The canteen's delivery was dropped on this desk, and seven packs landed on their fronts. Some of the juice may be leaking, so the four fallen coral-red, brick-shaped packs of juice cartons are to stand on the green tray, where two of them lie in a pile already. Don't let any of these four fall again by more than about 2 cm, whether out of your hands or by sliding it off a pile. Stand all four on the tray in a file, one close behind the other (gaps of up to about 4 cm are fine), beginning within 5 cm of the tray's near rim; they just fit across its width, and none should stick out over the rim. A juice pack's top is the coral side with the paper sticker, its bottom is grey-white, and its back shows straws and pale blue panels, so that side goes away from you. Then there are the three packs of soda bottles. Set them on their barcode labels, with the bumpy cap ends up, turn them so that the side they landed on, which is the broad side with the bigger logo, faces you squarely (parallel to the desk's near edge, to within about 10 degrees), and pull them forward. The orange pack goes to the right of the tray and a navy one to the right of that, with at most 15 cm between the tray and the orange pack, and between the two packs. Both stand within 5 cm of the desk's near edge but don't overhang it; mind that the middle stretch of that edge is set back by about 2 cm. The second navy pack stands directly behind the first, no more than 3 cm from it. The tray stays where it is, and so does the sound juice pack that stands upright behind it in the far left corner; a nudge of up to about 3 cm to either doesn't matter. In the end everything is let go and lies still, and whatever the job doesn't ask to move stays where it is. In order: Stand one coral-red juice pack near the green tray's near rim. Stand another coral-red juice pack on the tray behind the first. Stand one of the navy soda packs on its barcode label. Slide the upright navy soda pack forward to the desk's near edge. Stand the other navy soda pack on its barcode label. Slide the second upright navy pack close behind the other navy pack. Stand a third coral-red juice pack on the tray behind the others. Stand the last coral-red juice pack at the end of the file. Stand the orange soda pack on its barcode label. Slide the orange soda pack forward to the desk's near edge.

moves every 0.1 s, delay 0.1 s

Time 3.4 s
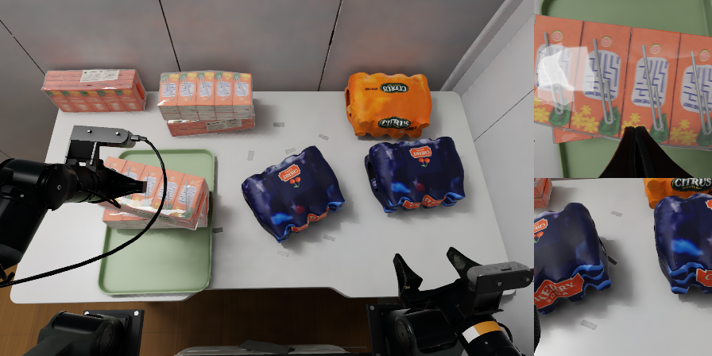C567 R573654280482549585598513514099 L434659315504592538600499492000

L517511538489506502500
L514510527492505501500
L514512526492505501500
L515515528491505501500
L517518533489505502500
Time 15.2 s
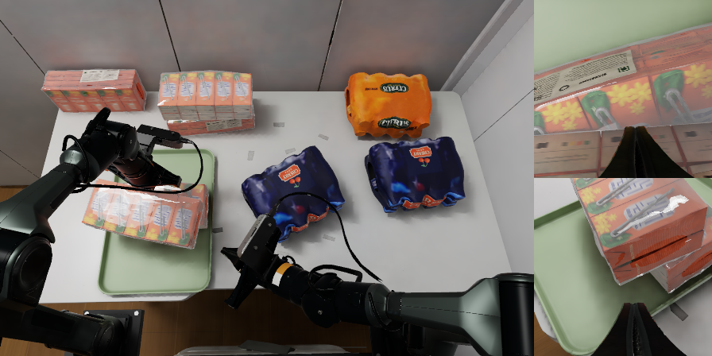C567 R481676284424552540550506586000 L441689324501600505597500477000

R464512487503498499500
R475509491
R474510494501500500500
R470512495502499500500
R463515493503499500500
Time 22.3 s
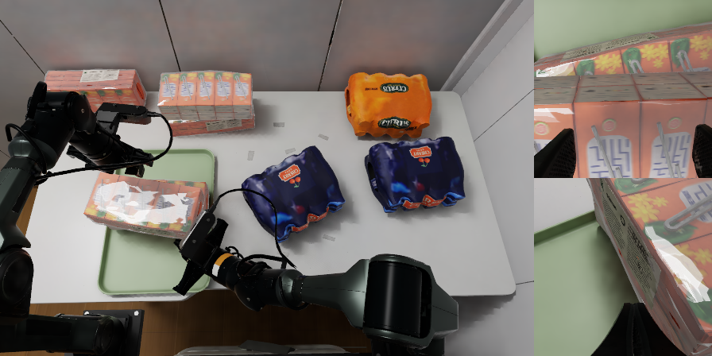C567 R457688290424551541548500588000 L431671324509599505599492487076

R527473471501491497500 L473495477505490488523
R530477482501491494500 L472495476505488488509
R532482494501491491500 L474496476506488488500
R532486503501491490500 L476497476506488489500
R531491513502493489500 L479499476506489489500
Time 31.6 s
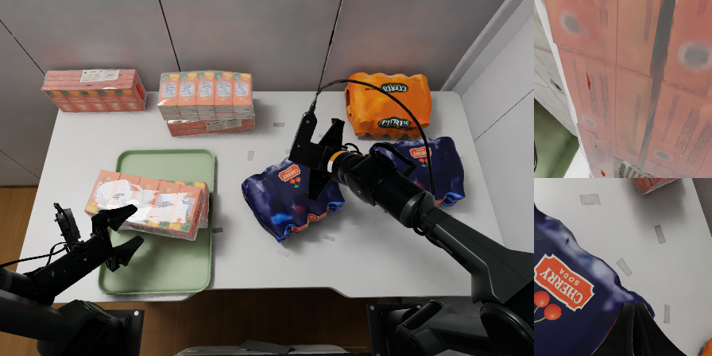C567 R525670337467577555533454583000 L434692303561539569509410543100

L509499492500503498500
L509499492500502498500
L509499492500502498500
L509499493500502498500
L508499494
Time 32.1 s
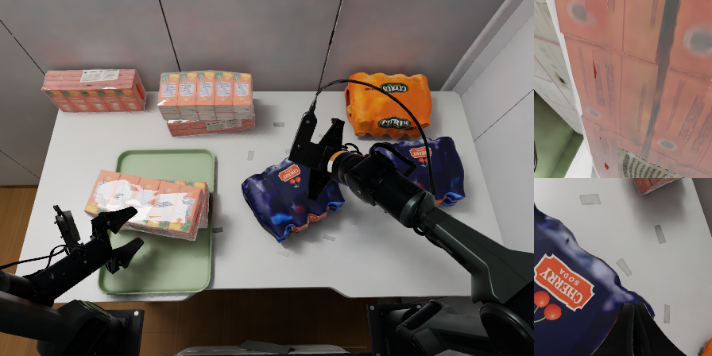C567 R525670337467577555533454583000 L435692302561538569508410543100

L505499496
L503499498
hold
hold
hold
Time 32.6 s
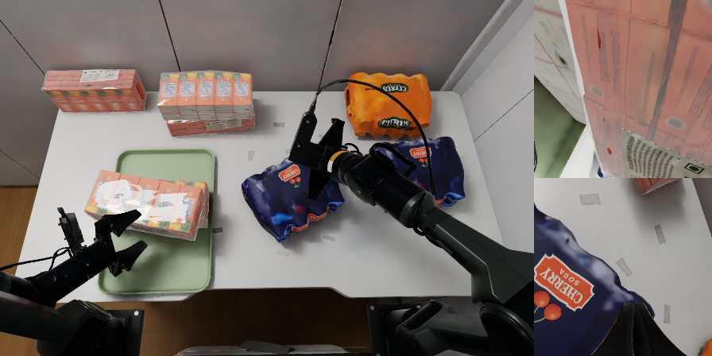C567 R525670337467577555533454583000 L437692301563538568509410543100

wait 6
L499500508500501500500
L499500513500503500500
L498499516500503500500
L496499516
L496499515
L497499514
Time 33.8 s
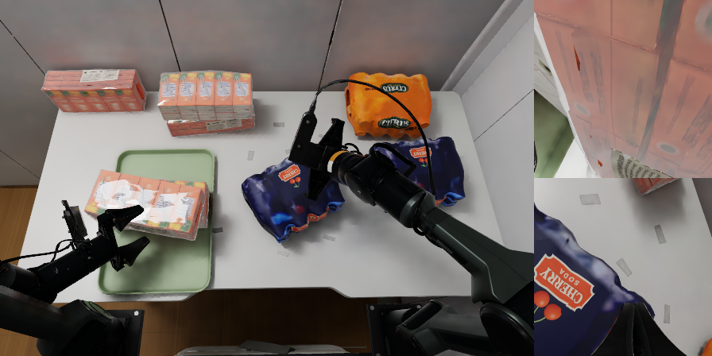C567 R525670337467577555533454583000 L438692304566538565508410543100

L497499514
L497499514
L497499514
L497499511
L497500508
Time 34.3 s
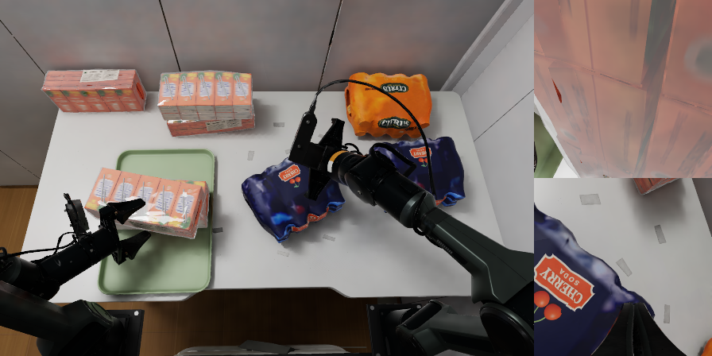C567 R525670337467577555533454583000 L438691308566538565508410543100

L497500506
L497500505
L497500505
L497500505
L498500504
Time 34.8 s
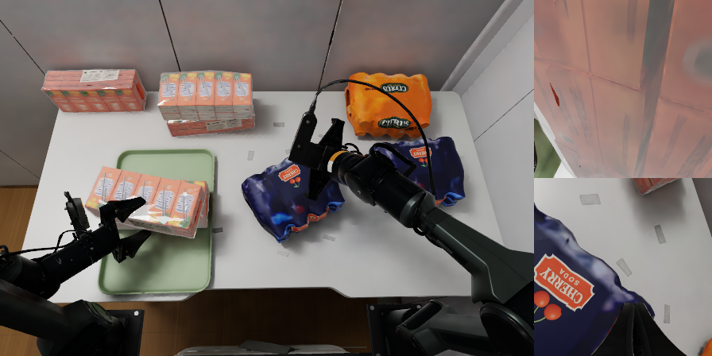C567 R525670337467577555533454583000 L438691308566538565509410543100

L498500503
L498500502
L498500501
hold
hold
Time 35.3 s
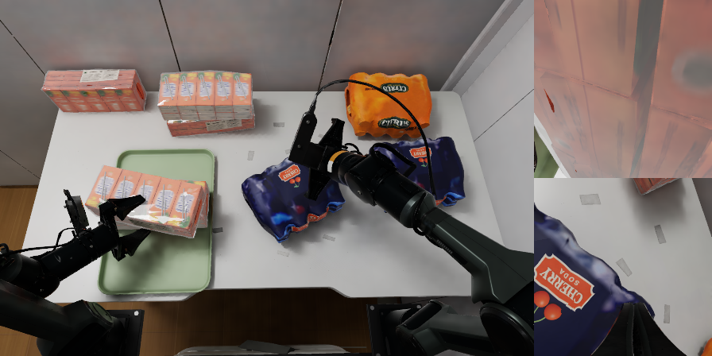C567 R525670337467577555533454583000 L438691309565538565509410543100

hold
hold
L500488503501501500460
L500476507501501500460
L501467508500500499460
L504458509502500498460
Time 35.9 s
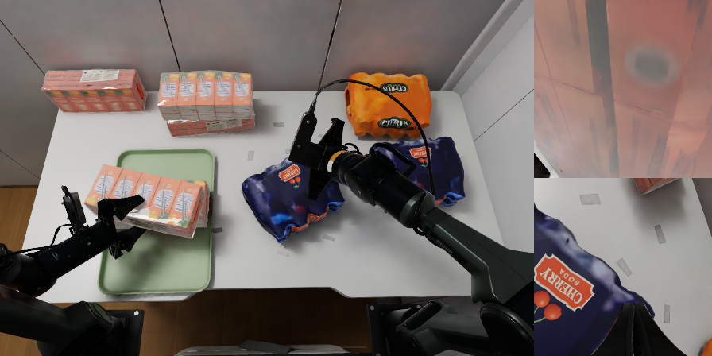C567 R525670337467577555533454583000 L437688310564542565512412545081

L506468504504501495460
L506480500506502493460
L507485499506502493460
L508485500507502493460
L507473501506501494460
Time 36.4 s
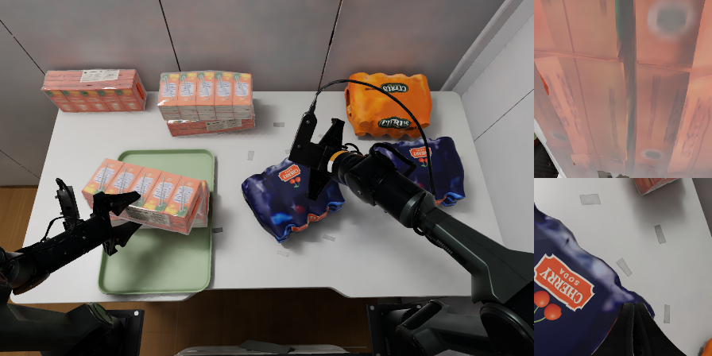C567 R525670337467577555533454583000 L436685311562544565513412547075

L506461502506501495490
L506452502505500496490
L507447504507500495460
L509455504508502494460
L511461505510504493460
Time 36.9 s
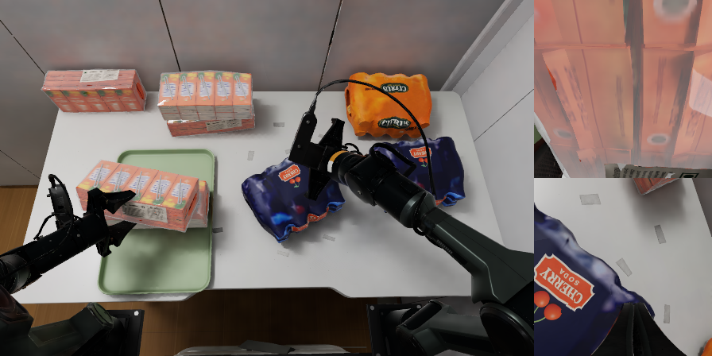C567 R525670337467577555533454583000 L435680310557550565513416553070

L511464506512505493460
L511465507513505493490
L510465508513505493490
L510465509514505493490
L511467507513505493490
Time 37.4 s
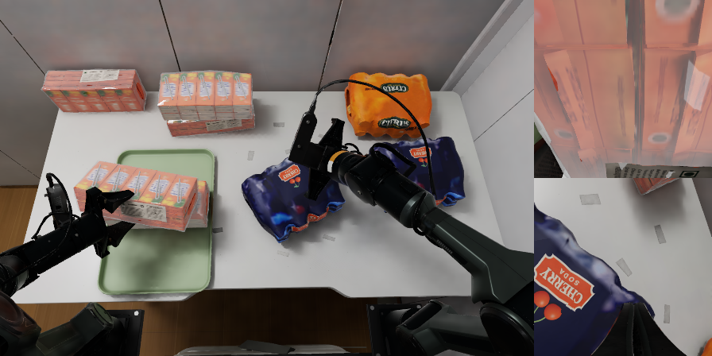C567 R525670337467577555533454583000 L434678310557550565514416552070

L512471505511505493490
L512478502508505493490
L511483499505505493490
L512486497504505493490
L513486496504505493490
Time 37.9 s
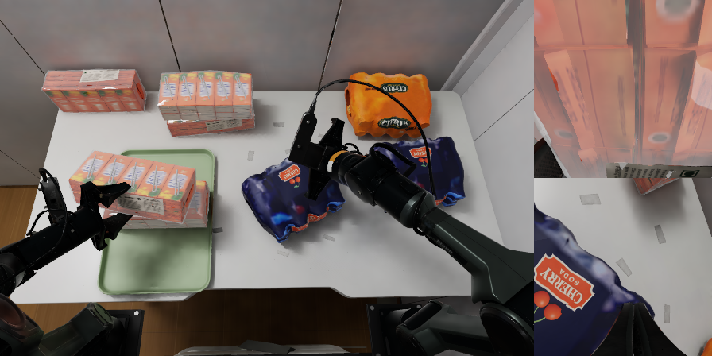C567 R525670337467577555533454583000 L434674312557546568514413547070

L513486496504505493490
L512489494499504494490
L510491492495502496490
L508494491491500497490
L506498490489499500490
L506498486485498500490
L505498483482495501490
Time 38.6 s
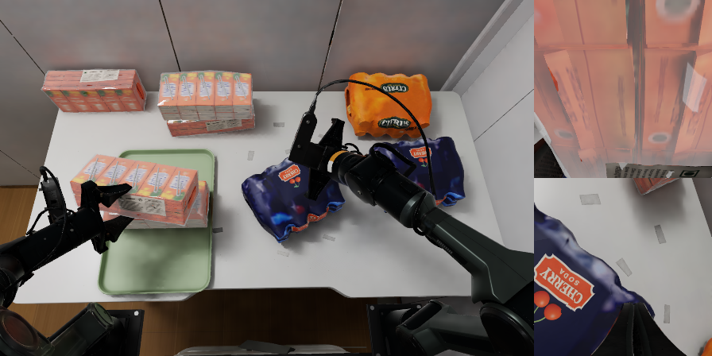C567 R525670337467577555533454583000 L437672309559550564511417555070

L503499480479493503490
L501501479478491504490
L497503480477490506490
L493504483477488508490
L489507487477488509490
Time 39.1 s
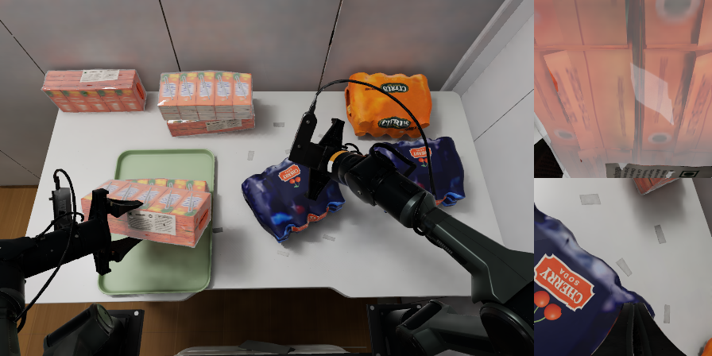C567 R525670337467577555533454583000 L445670295559569542511441580070

L487510491478488509490
L486512495479488509490
L486513497480489509490
L486514500480489508490
L487515501479490508490
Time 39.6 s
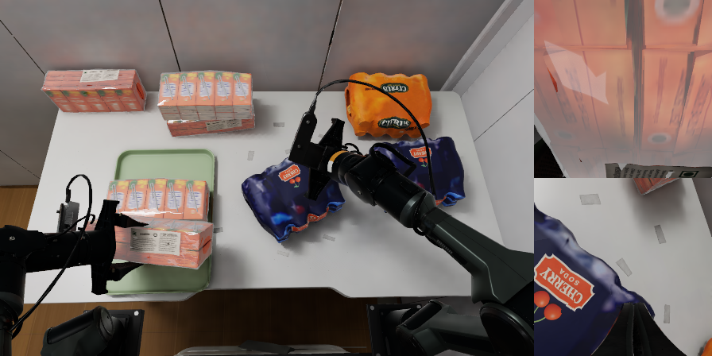C567 R525670337467577555533454583000 L445673286554582521510469595070

L488518503479490508490
L489521504478491507490
L489526503480492506490
L488528502483493506490
L487528502486494506490
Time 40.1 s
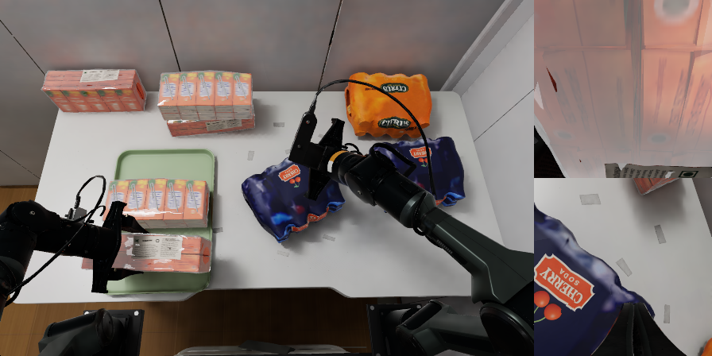C567 R525670337467577555533454583000 L445679283552585497506500600070

L488523504491495506490
L488522504495495507490
L489521503498495507490
L490521501499495506490
L489522500499495507490
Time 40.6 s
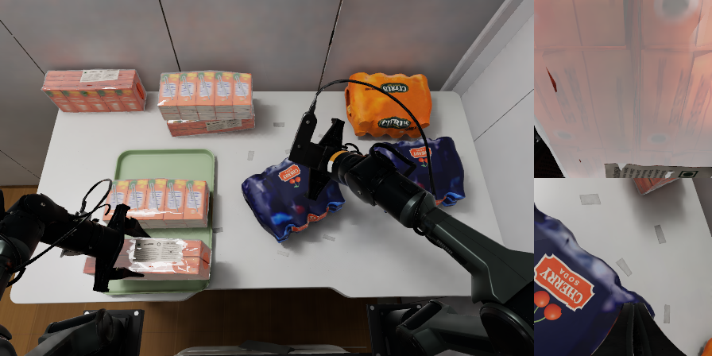C567 R525670337467577555533454583000 L444683281552584489506509599070

L489523501500496507490
L488523503501495507490
L487524505502495508490
L487522508503494508490
L486521510503494509490
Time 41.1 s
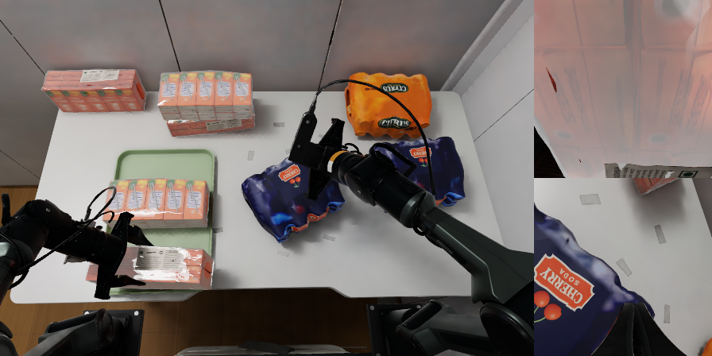C567 R525670337467577555533454583000 L445685278554583485508512599070

L485519513504493509490
L485519514504493509490
L485519513504493509490
L486519513504493509490
L486517513504494509490
L487514514505495508490
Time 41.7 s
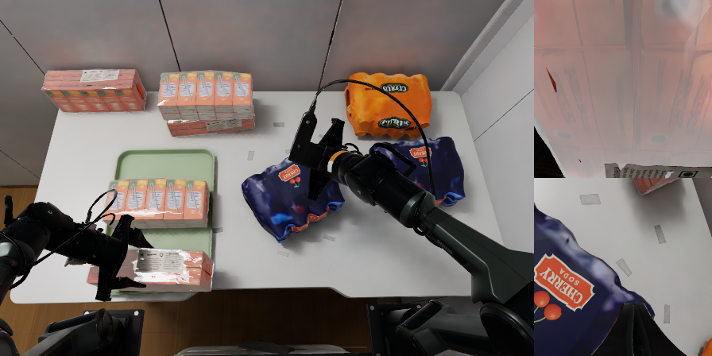C567 R525670337467577555533454583000 L444688278552584486506513599070

L489510514505496507490
L491507512505497505490
L494505509504498504490
L496503506503499502490
L498502504
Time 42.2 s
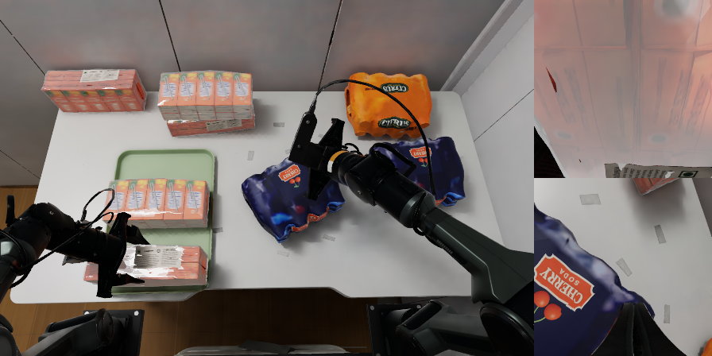C567 R525670337467577555533454583000 L442690281548587491502510600070

hold
hold
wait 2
L499502502502499502490
L497505504503498503490
L497509504503498503490
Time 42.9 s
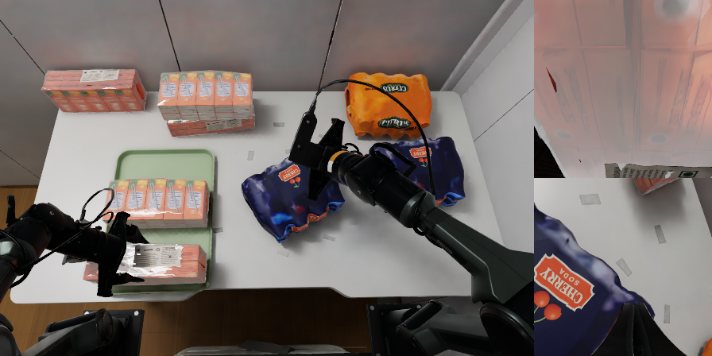C567 R525670337467577555533454583000 L441691281547588492500509600070

L498510504503498502490
L499508503
L500508501
L499508499
L499509497
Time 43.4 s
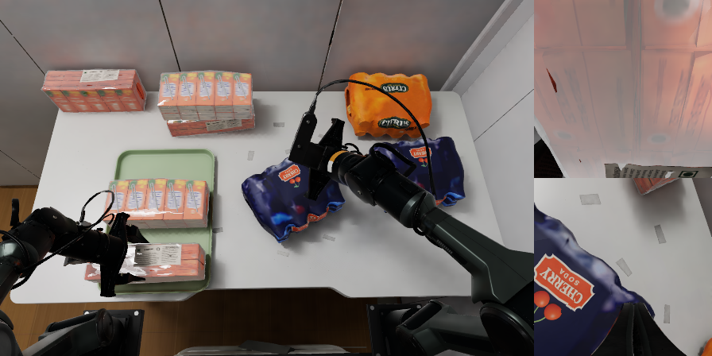C567 R525670337467577555533454583000 L441694282546589495499506600070

L498510496
L498511496
L498511496
L497510496
L497510496
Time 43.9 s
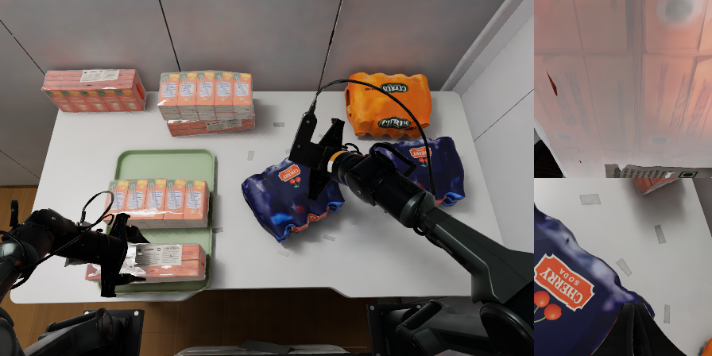C567 R525670337467577555533454583000 L441694282547588495499506600070

L497510496
L497510496
L497510496
L498510496
L498509496
R489502499496503505540 L499505497499501500530
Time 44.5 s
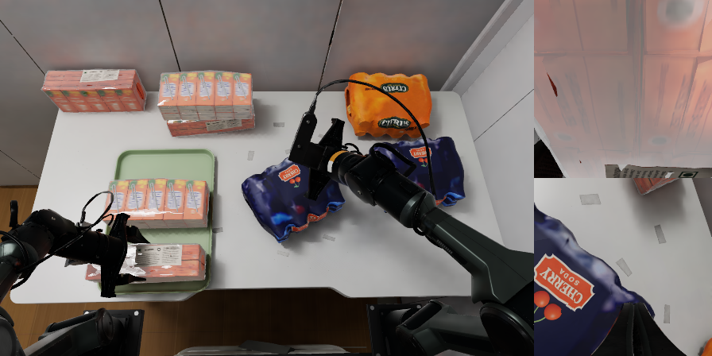C567 R525670337467577555533454583000 L441694282548588495499506600070

R478504498491507510540 L500500499500501499530
R469506497486511513540 L497489500500501499525
R463509495484512514540 L492478500500501500506
R462510494483512513540 L487470509504504503500
R463510494483511512540 L482468516508506505500
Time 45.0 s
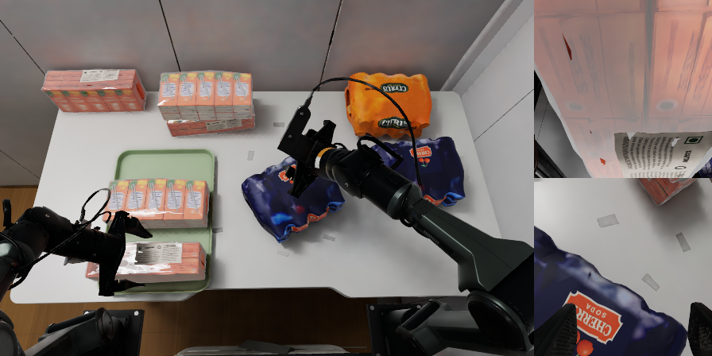C567 R516672336463580548550474583076 L441688283551586496501504600099

R473507495488508509523 L484478514507505506500
R473507495487508509509 L482486518510508506500
R469508494486509510500 L479491524514512506500
R463508493483511511500 L475492529518517506500
R461509492482512511500 L474494531518519506500
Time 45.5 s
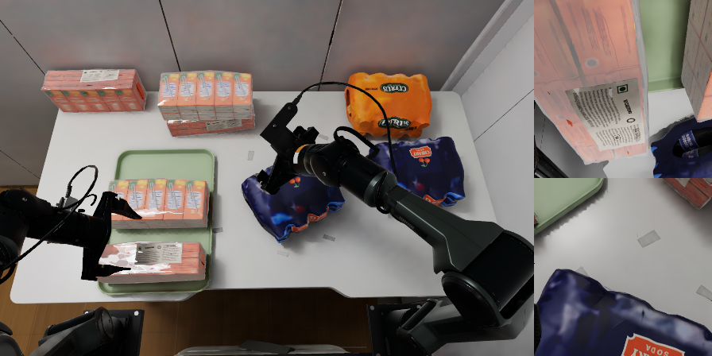C567 R504674334458583538563497577099 L436679292548587504513488598099

R461507491482512511500 L474498530518519506500
R461506491482512510500 L475500530518519505500
R460506491481512510500 L475503530518518505500
R460506491481512509500 L474506532519518505500
R460506491481513509500 L473509532519518506500
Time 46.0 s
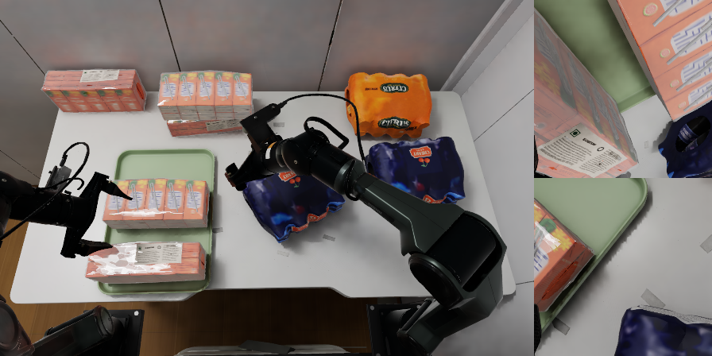C567 R490676332452584525575524561099 L428678302549587511539467586099

R461506492481513508500 L472511532519518506500
R462507492481513507500 L473513531519518506500
R463508492481513507500 L473514530519518506500
R465513492480513506500 L474514529519518506500
R467516493480513506500 L475514529519518507500
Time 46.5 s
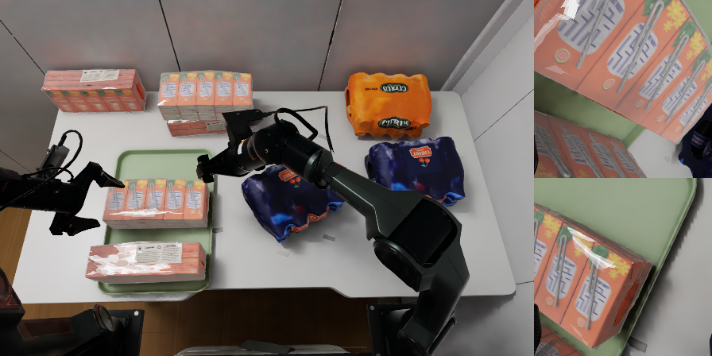C567 R475678330448584514582545536099 L421682313551584519559450563099

R470523493480513505500 L476514529519518507500
R471529494480513504500 L477515529519518507500
R477536495482511503500 L479515527517516507500
R482541497485509501500 L480515524516515508500
R487537497488506501500 L483513520513512507500
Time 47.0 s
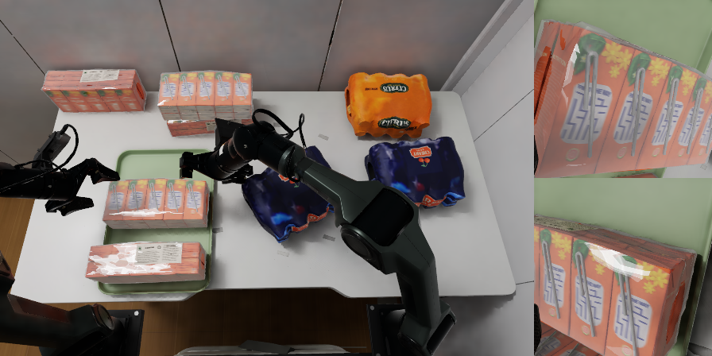C567 R466692328446584502584554506099 L414687323553581526574441531099

R487530499493504501500 L487519519512511507500
R487523500498502501500 L490523518511510507500
R487518501 L492524516511509507500
R488513500 L493520513509507506500
R490507499 L496517509505505505500
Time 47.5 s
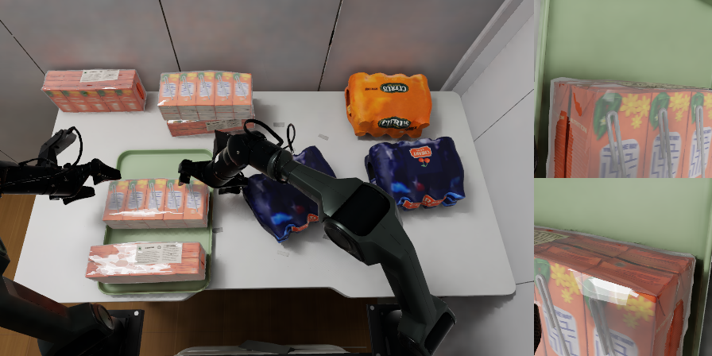C567 R463701329446584500584554501099 L412693328554579530579441514099

R493503498 L499516505502502504500
R494501498 L500515502501501504500
R495501498 L499515501501500504500
R495501498 L500516499500501504500
R495501498 L501516498499501504500
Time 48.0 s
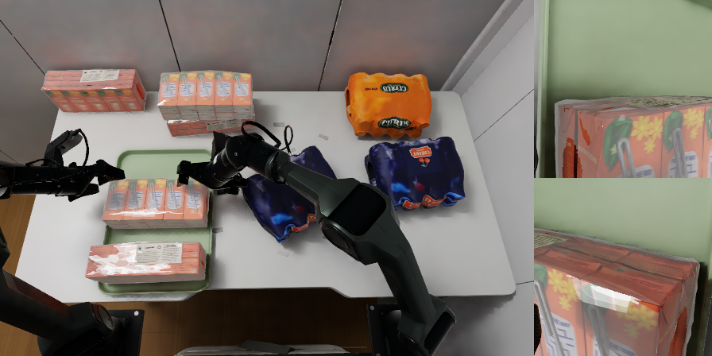C567 R463701329446584500584554501099 L413697330553578532580441511099

R496501498 L501516498499501504500
R497501499 L500513498499500503500
L499511497499500503500
L498509497499500503500
L498508497499500503500
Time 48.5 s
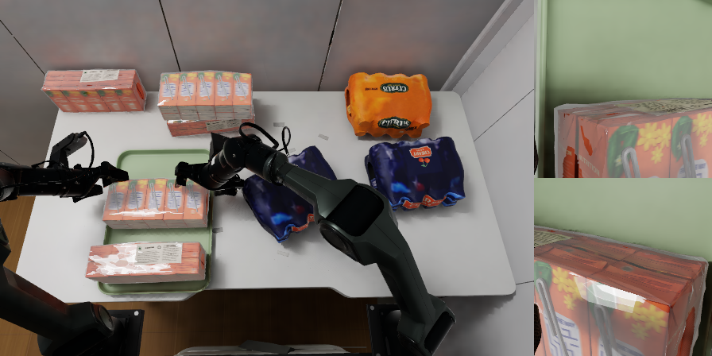C567 R461701328446584500584554501099 L414699330553578532580441511099

L497508497499500503500
L497508497498501503500
L498506497499501503500
L499504498
L499503498
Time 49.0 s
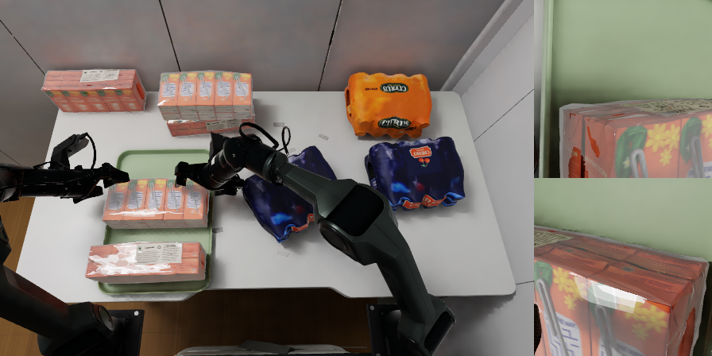C567 R461701328446584500584554501099 L414700330552580532581443511099

L499501498
hold
hold
hold
hold
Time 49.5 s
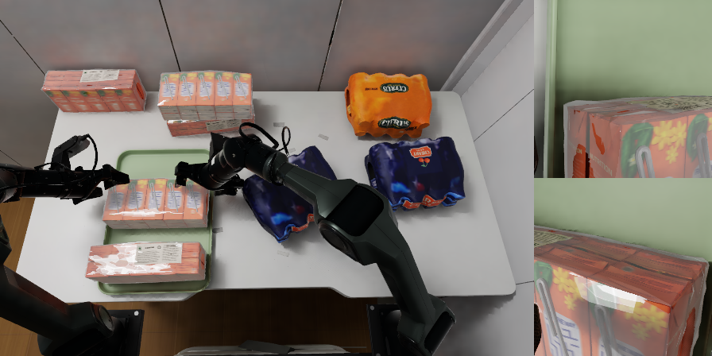C567 R461701328446584500584554501099 L414701329551580531582444511099

hold
R493499499 L507499501
R487499498 L512499501
R485499497 L515499501
R489500495 L512497503
R493500496 L510495505
R493500497 L509494505
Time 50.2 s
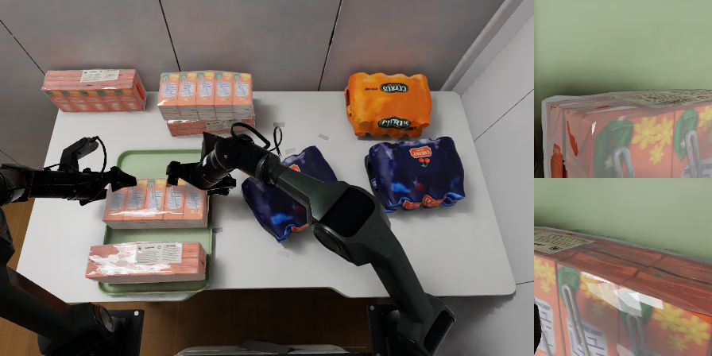C567 R457700328445584501584555502099 L418702329552581529582444509099

R491498497 L509493504
R489497497 L509493504
R486496497 L509493504
R486495497 L508494504
R487495496 L507494504
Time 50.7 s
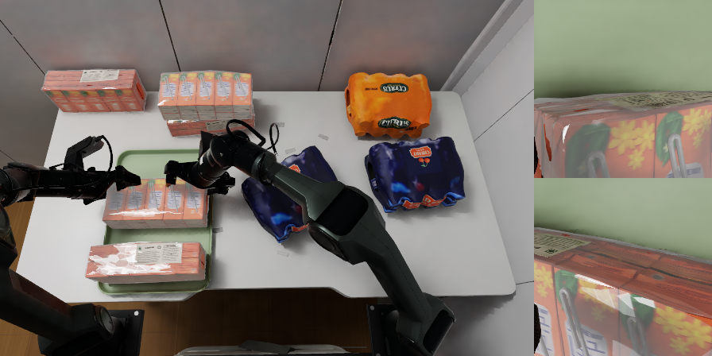C567 R456701329448586499586552501099 L420701329550582530583446510099

R487495496501501503500 L507493503
R487495496501501504500 L507493503500499497500
R487495496501501504500 L507493503500499497500
R487495496501501504500 L507493503501499497500
R488495496501501503500 L507494503
